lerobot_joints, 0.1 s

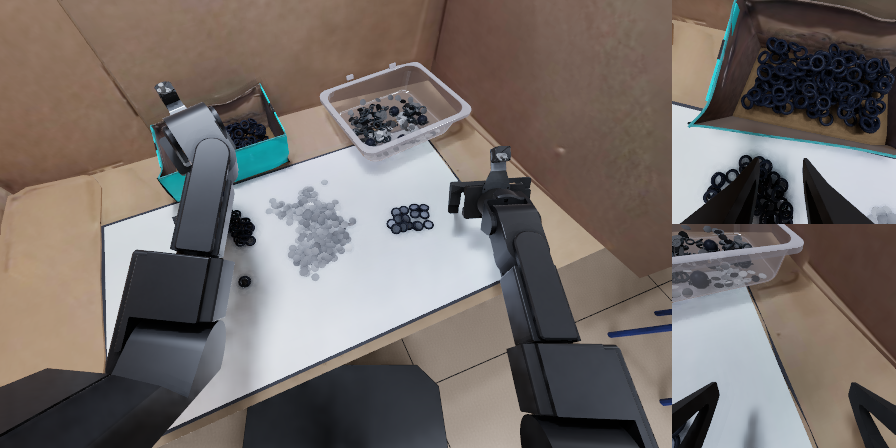R joints -5 8 -1 -86 0 0 34, 604 -279 77, 84 -10 -53, -3 -99 14, 99. L joints 23 -4 -7 86 -11 40 -79, 621 285 152, 47 36 -81, 60 -80 -1, 33. Torso joints 40. Base. Camera 216 23 590, 50 0 -87, 0 -100 0
{"right_j1.pos": -5.1, "right_j2.pos": 8.5, "right_j3.pos": -1.0, "right_j4.pos": -86.1, "right_j5.pos": -0.1, "right_j6.pos": 0.1, "right_j7.pos": 33.6, "right_grip.pos": 99, "left_j1.pos": 23.3, "left_j2.pos": -3.6, "left_j3.pos": -6.6, "left_j4.pos": 85.7, "left_j5.pos": -11.0, "left_j6.pos": 40.4, "left_j7.pos": -79.0, "left_grip.pos": 33, "t1.pos": 40.0, "forward.pos": 0.0, "left.pos": 0.0, "turn_left.pos": 0.0}

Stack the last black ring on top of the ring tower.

{"right_j1.pos": -5.1, "right_j2.pos": 8.5, "right_j3.pos": -1.0, "right_j4.pos": -86.1, "right_j5.pos": -0.1, "right_j6.pos": 0.1, "right_j7.pos": 33.6, "right_grip.pos": 99, "left_j1.pos": 20.0, "left_j2.pos": -0.9, "left_j3.pos": -7.4, "left_j4.pos": 88.9, "left_j5.pos": -16.9, "left_j6.pos": 43.3, "left_j7.pos": -78.3, "left_grip.pos": 33, "t1.pos": 40.0, "forward.pos": 0.0, "left.pos": 0.0, "turn_left.pos": 0.0}
